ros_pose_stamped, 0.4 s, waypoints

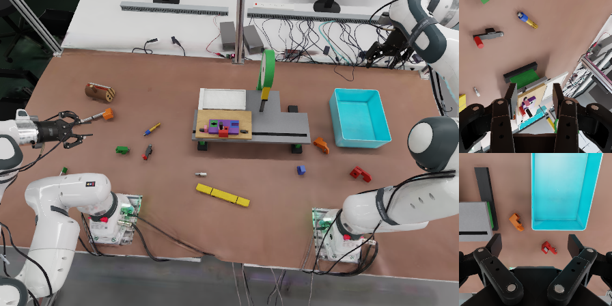R 549 -569 427, -8 -1 -100, 3 -100 0, 87. L 266 573 303, 51 -54 -67, 84 13 53, 43. Camera -163 -22 1113, 41 2 -91, 7 -100 1
right_pose: {position: {x: 0.5490, y: -0.5693, z: 0.4269}, orientation: {x: 0.999, y: 0.013, z: -0.041, w: 0.002}}
right_gripper: {position: 0.0875}
left_pose: {position: {x: 0.2658, y: 0.5727, z: 0.3030}, orientation: {x: 0.658, y: 0.635, z: -0.005, w: 0.405}}
left_gripper: {position: 0.0426}

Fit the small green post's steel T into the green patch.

right_gripper: {position: 0.0876}
left_pose: {position: {x: 0.2640, y: 0.5990, z: 0.2202}, orientation: {x: 0.609, y: 0.690, z: -0.080, w: 0.383}}
left_gripper: {position: 0.0422}
